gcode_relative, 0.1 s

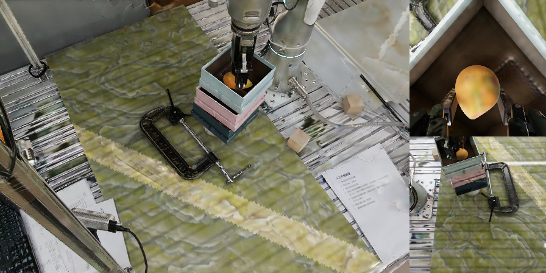R 262 97 244, 1 0 -100, -43 -90 0, 47. Camera 650 595 1007, -25 -43 -87, -87 48 1

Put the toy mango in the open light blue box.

G91 G1 X0.0 Y0.0 Z0.0 A0.1 B0.3 C0.1 S60.9
